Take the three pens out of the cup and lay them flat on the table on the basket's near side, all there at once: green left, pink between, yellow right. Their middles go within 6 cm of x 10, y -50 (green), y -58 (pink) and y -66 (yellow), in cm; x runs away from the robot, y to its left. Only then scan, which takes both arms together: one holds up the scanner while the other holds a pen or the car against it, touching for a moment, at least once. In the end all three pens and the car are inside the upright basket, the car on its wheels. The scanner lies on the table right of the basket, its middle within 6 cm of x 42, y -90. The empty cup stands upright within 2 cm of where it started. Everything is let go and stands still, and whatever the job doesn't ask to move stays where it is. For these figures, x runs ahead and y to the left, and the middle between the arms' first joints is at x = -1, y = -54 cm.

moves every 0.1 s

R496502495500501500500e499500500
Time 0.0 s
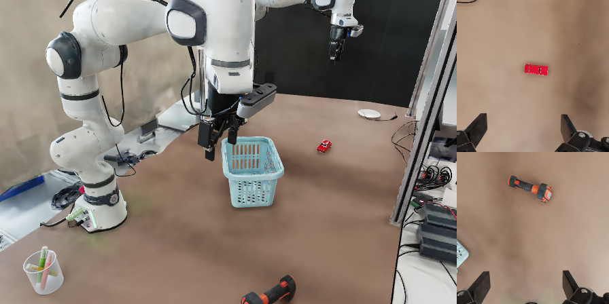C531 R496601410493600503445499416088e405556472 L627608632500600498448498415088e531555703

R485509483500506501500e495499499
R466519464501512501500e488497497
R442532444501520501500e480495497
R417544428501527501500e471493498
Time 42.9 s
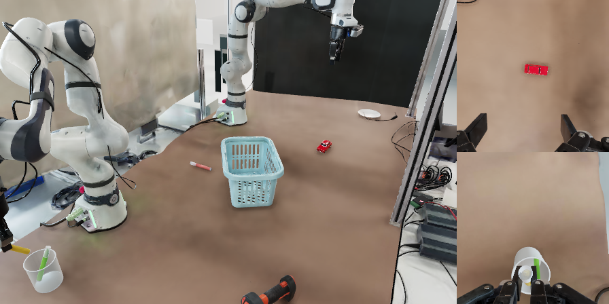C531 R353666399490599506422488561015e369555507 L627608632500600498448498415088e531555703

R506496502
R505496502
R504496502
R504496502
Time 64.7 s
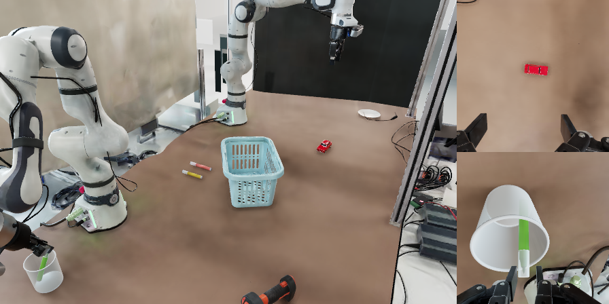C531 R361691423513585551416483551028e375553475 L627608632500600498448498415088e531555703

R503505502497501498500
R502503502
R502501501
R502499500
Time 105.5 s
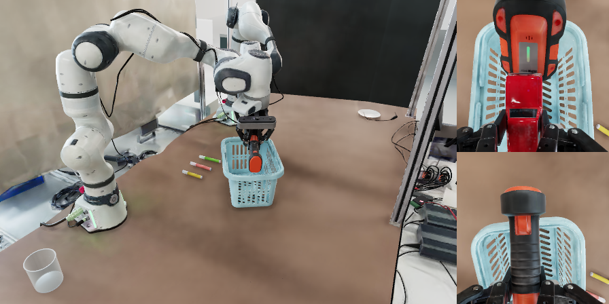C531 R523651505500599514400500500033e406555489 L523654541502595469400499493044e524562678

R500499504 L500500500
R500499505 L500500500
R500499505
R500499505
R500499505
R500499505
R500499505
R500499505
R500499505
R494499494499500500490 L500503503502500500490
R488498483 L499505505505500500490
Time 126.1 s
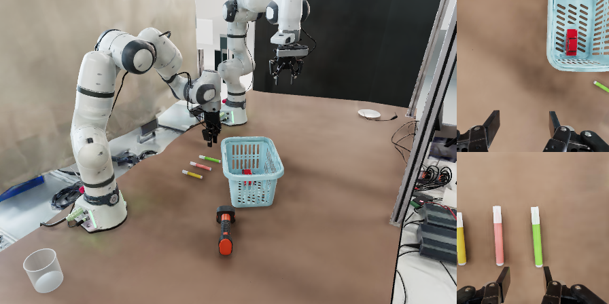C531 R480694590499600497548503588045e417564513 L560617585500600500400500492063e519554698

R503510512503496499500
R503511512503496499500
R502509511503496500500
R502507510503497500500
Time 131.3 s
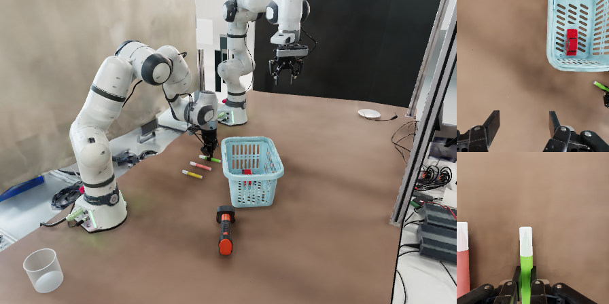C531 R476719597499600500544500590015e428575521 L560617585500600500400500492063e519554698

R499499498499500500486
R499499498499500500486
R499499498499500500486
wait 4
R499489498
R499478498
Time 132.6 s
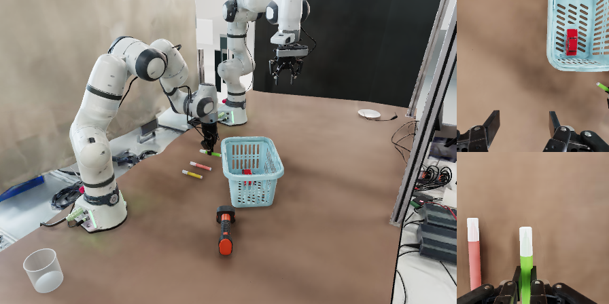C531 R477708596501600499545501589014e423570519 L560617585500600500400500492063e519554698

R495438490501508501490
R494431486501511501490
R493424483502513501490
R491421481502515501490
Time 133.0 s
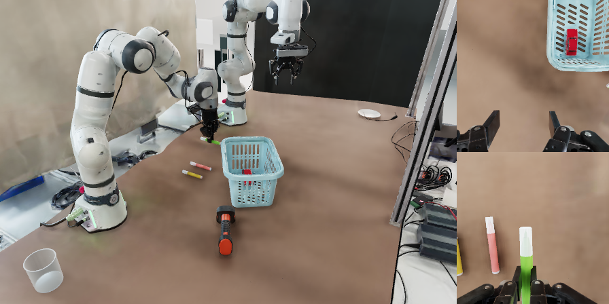C531 R478689595501600499555500584014e414563513 L560617585500600500400500492063e519554698

R494421477502516501490
R496424473502517501490
R505442467503517500490
R512459464503517499490
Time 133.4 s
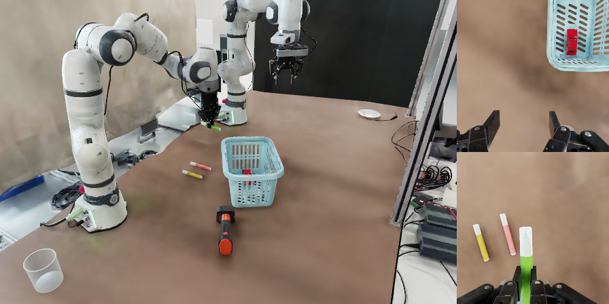C531 R479667588502600500568499573014e403557505 L560617585500600500400500492063e519554698

R518473461504517499490
R512488471503512500490
R514497471503511500490
R516501470504511499490
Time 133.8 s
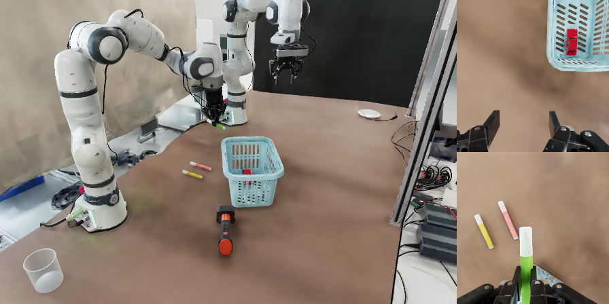C531 R486662578504600501577497564014e399555502 L560617585500600500400500492063e519554698

R521503466504512498490
R517502473505510498490
R520502472505510497490
R521502472505511496490
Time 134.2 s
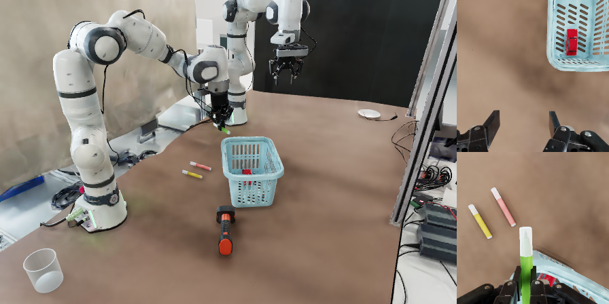C531 R493662569506600502583494555014e399555500 L560617585500600500400500492063e519554698

R525502468505512495490
R519502475504509496490
R520502473504509496490
R522502471504510495490
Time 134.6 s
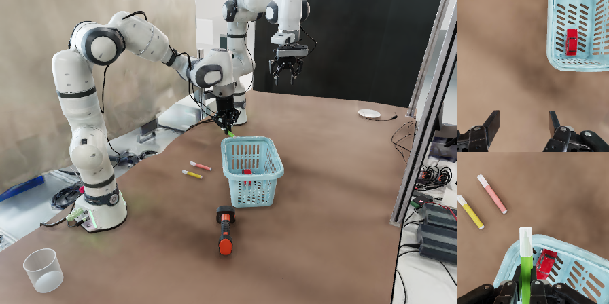C531 R500663561509600503588490546014e400554498 L560617585500600500400500492063e519554698

R527502467504512495490
R520502473504509496490
R522502471503509495490
R524502471503510495490
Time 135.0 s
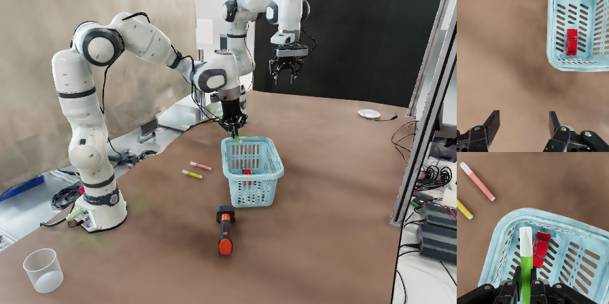C531 R508663552513599505592486536014e400554497 L560617585500600500400500492063e519554698

R528503467503512494490
R522503473502509495490
R524504471502509495490
R526506471501510495490
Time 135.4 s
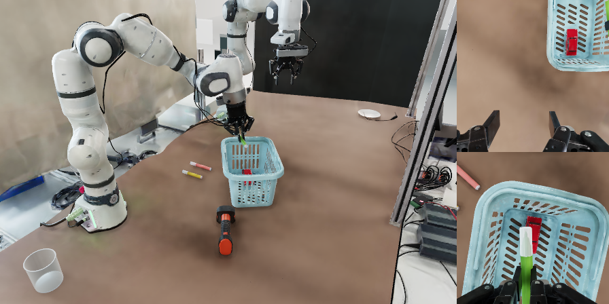C531 R515663543517598505595482526014e401554496 L560617585500600500400500492063e519554698

R529506469501510495490
R523507477501508496490
R522507480501507496490
R521506484501506496490
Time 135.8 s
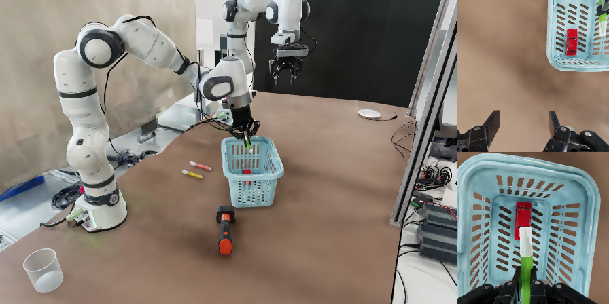C531 R520664535521598503596479517014e403555495 L560617585500600500400500492063e519554698

R521505485501505496490
R520504486501505497490
R518503489501504497490
R517503491501503497490
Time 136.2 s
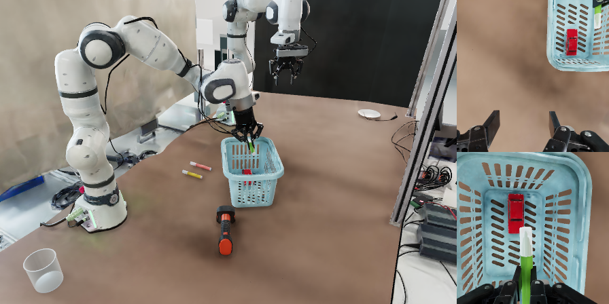C531 R523664531523597502597477512014e404555494 L560617585500600500400500492063e519554698

R516503493501502497490
R516503493501502497490
R516503493501502498490
R516503492501502498490
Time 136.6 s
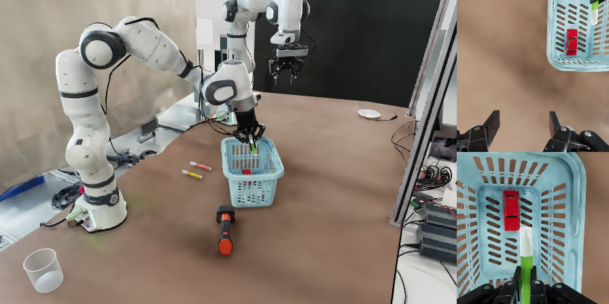C531 R525664529524597502597476509014e405555494 L560617585500600500400500492063e519554698

R515502494501502498490
R513502496
R512502498
R510502499
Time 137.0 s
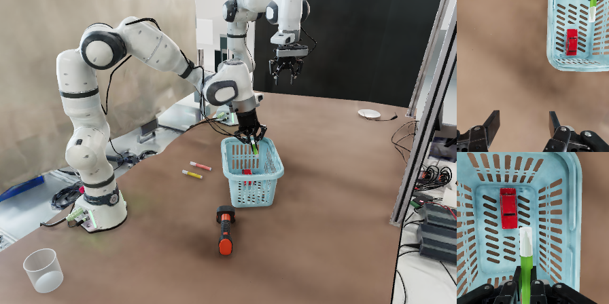C531 R527664528524597502597476507014e406555494 L560617585500600500400500492063e519554698

R510503500
R510503499
R510503499
R510502499
R509502499
R509502499
R509502499
R509502499
R509502499
R508503500
R506502501
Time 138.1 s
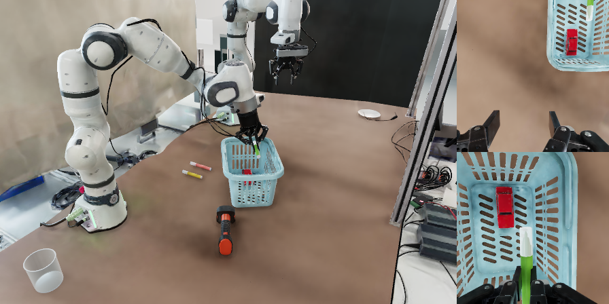C531 R528665527525597502596475507014e406556494 L560617585500600500400500492063e519554698

R503502502
R501500502
R500499502
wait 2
R500511501
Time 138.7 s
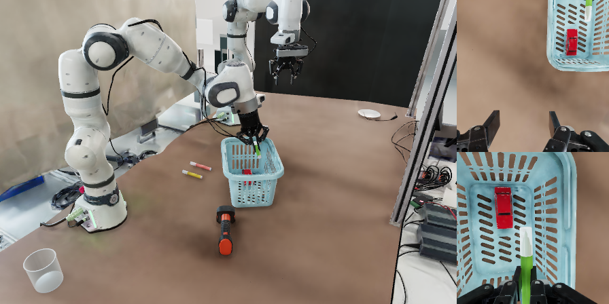C531 R529665527525597502596475507014e408556494 L560617585500600500400500492063e519554698

R500522501
R501537499
R500548497
R499547496
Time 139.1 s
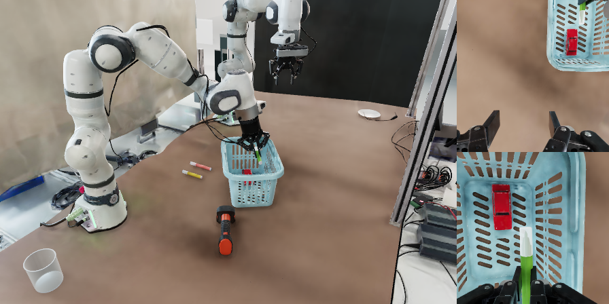C531 R530674527525597503596474508014e412558494 L560617585500600500400500492063e519554698

R500548495
R501547494
R501547493
R501549492
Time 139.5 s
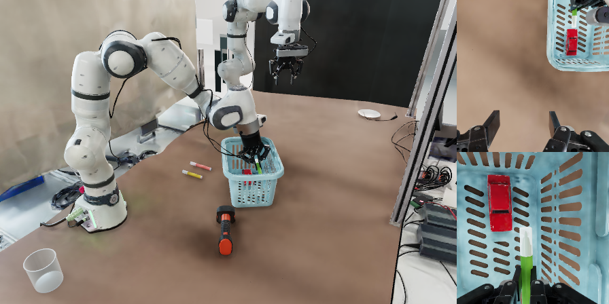C531 R531688526525597503596475508014e421562494 L560617585500600500400500492063e519554698

R502550491
R501545492
R502543492
R503542493
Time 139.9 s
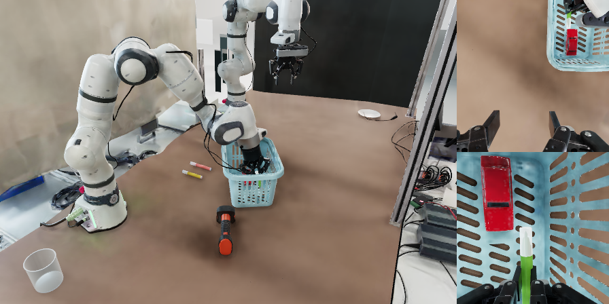C531 R532702524525597503596475508014e429567495 L560617585500600500400500492063e519554698

R503536495
R503532496
R504526498
R504523499
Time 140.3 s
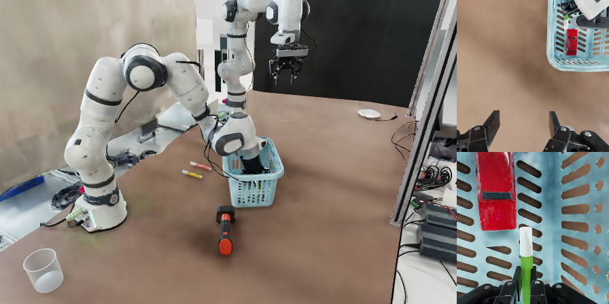C531 R532711523525597503597475508014e435571495 L560617585500600500400500492063e519554698

R503518500
R503514500
R502508500
R502504500
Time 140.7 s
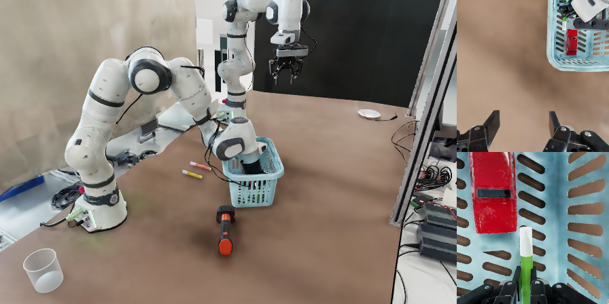C531 R533716523525597504597475508014e437574496 L560617585500600500400500492063e519554698

R502501499498500499514
R501500499498500499510
R501500499499501499510
hold
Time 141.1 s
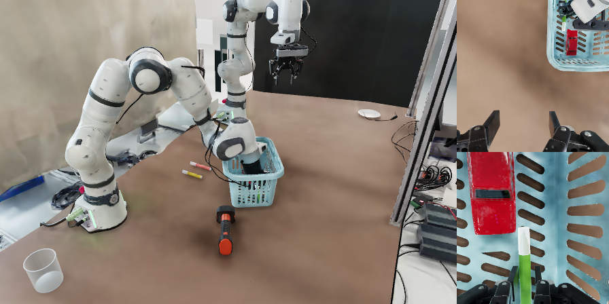C531 R533716523525597503596475508024e437574496 L560617585500600500400500492063e519554698

hold
hold
hold
hold
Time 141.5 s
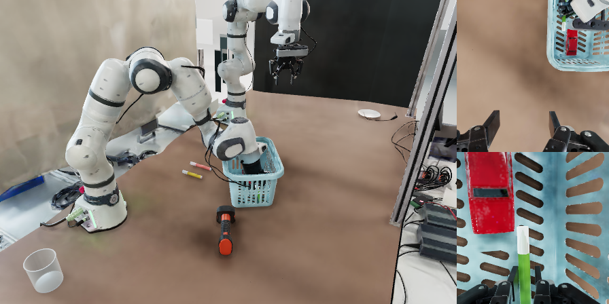C531 R533716523526597503596474507024e437574497 L560617585500600500400500492063e519554698

hold
hold
hold
R499488499
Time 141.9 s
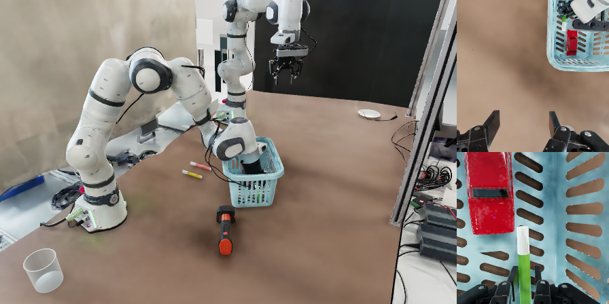C531 R533716523526597502596474507024e437574497 L560617585500600500400500492063e519554698

R499476499
R498461500
R496448501
R491434502
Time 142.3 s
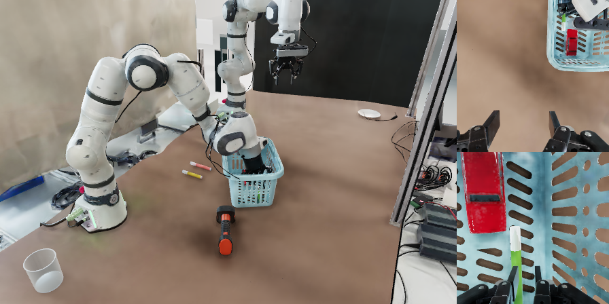C531 R535708524528596502596472507024e433571496 L560617585500600500400500492063e519554698

R487424503
R483417503500499503500
R479415503499498503500
R477415504499498503500
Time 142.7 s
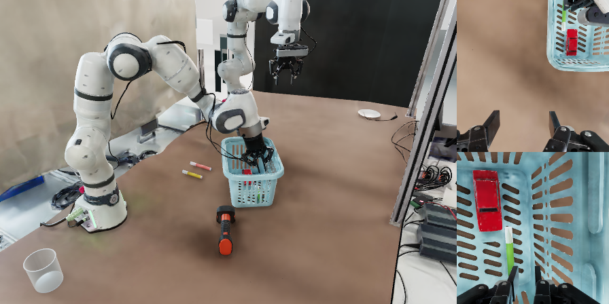C531 R535685526528596502596472506024e421562495 L560617585500600500400500492063e519554698

R477416504500497503500
R468427513500492504521
R460436521500486506521
R453459527499481507519
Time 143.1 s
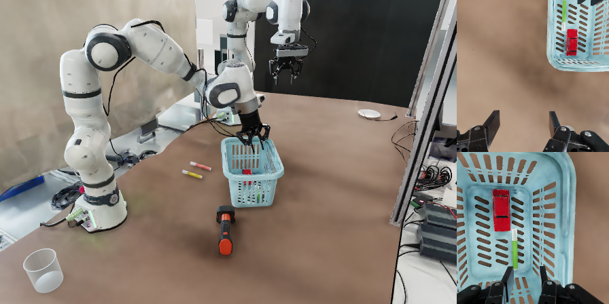C531 R529664531526597503596474512041e408556494 L560617585500600500400500492063e519554698

R451478530499478508509
R455492526499480507500
R454500525498480507500
R452502525498479507500
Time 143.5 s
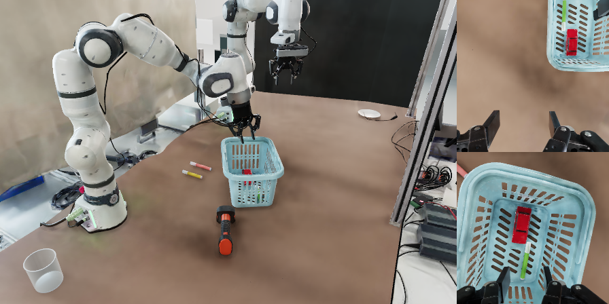C531 R519661540520598506593479530045e401554495 L560617585500600500400500492063e519554698

R455501523498480507500
R453498524498480507500
R452497525498479506500
R455497523498480506500
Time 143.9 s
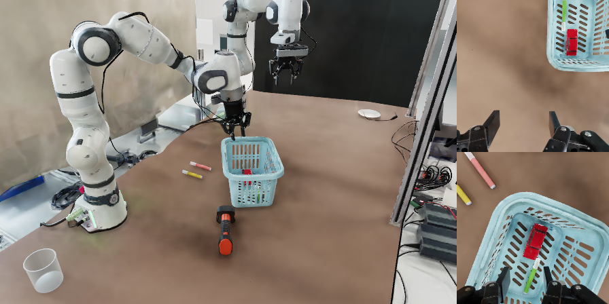C531 R509661548514599506587485547045e399554496 L560617585500600500400500492063e519554698

R453497524498480506500
R452497524498479506500
R455498522498480506500
R454498523497480506500
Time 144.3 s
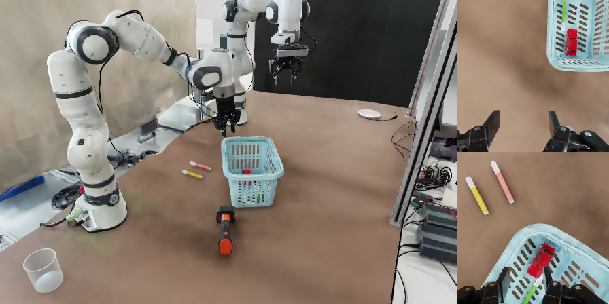C531 R499662557509599505577490562045e396553497 L560617585500600500400500492063e519554698

R452498524497479506500
R456498521497480505500
R455502522497480505500
R455507521497481505500
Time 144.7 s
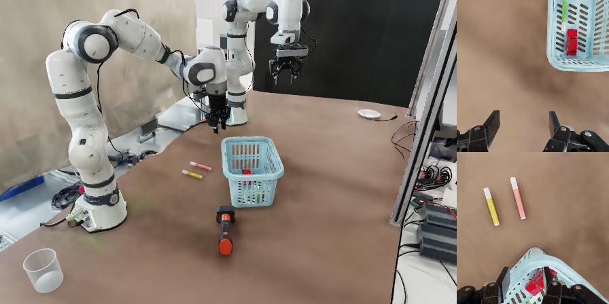C531 R489662565505600503565494576045e394553498 L560617585500600500400500492063e519554698

R455511521497481505500
R459521518497484504500
R465530514497486504500
R470539512498488503500
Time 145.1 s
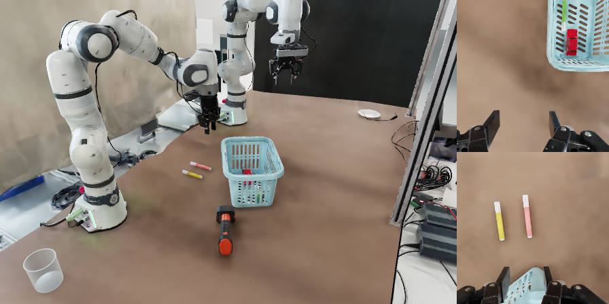C531 R478668572502600501555498584045e394554500 L560617585500600500400500492063e519554698

R481533507499491502500
R486537505499493502500
R489540504499495501500
R490543504500497501500
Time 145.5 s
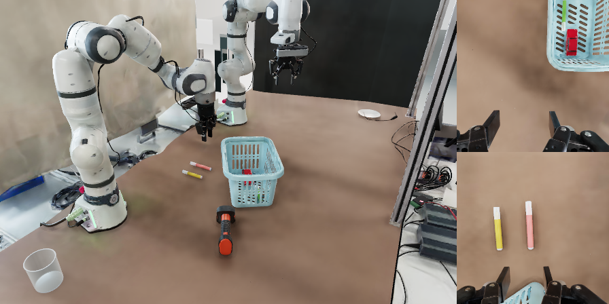C531 R475678574500600500550500586045e398555502 L560617585500600500400500492063e519554698

R491534503
R491531503
R492525502
R492523502
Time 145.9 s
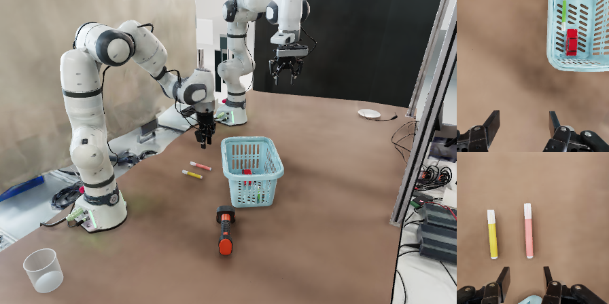C531 R474688575500600501550500587045e404556504 L560617585500600500400500492063e519554698

R491521502
R492517502
R493514501
R493511501
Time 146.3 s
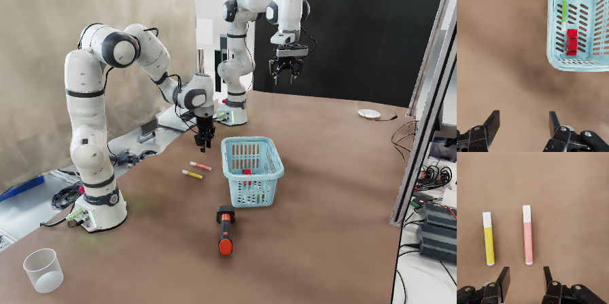C531 R473693576499600501550500587045e407558505 L560617585500600500400500492063e519554698

R494511500
R493510500
R493511500
R494510500
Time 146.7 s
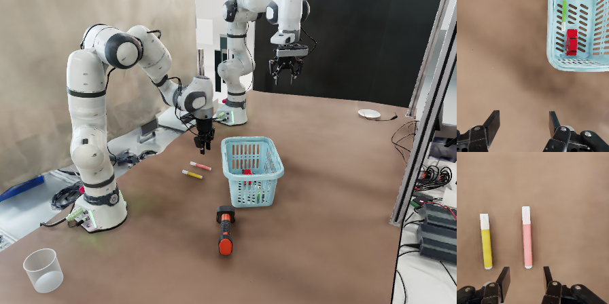C531 R472696577500600501550500587045e409558506 L560617585500600500400500492063e519554698

R494507499
R495504499
R496502498
R496500498
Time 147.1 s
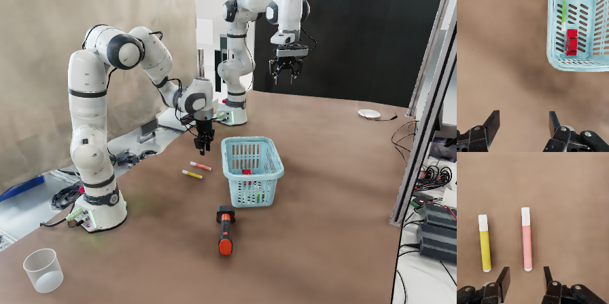C531 R472697577499600501550500587045e410559506 L560617585500600500400500492063e519554698

R496500498
R496500498
R496500498
R496500498
R492511500
R488522503
R485532506
R484537508
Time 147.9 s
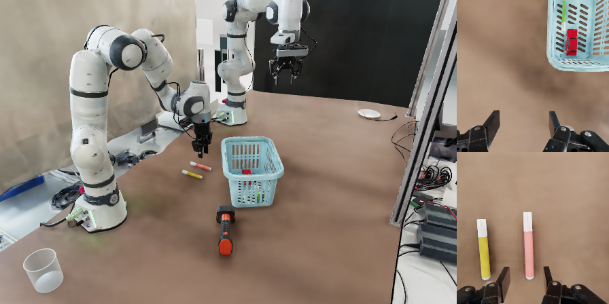C531 R469702578500600500549500587045e412560507 L560617585500600500400500492063e519554698

R488532507
R492528505
R497524503
R500518501
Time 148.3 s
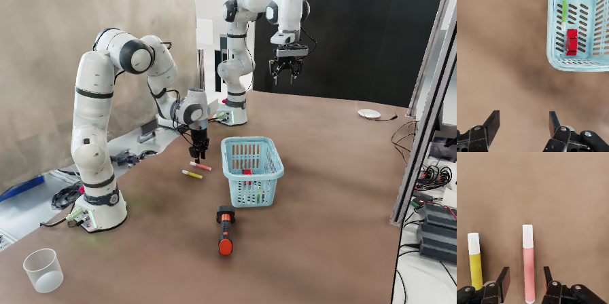C531 R465711579499600500549500587045e417563510 L560617585500600500400500492063e519554698

R501516501
R502514500
R503513500
R503512501
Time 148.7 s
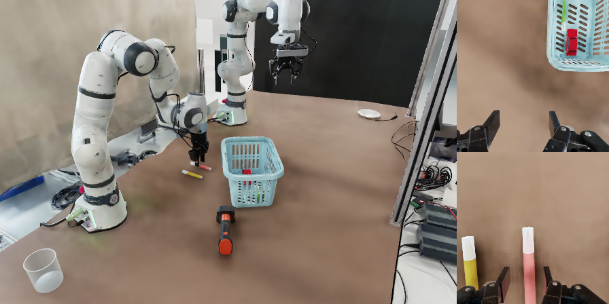C531 R465715579499600500549500587045e419565511 L560617585500600500400500492063e519554698

R503510501
R504509501
R504508501
R505508501
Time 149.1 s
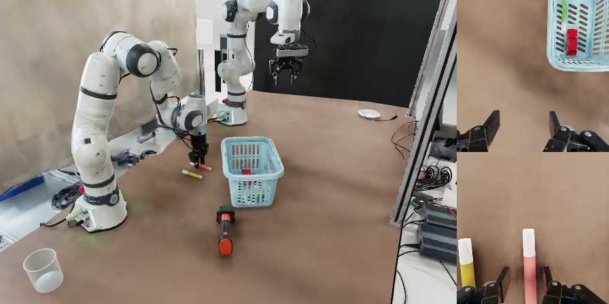C531 R464717579499600500549500587045e421566512 L560617585500600500400500492063e519554698

R505506501
R505504502
R505503502
R505501502
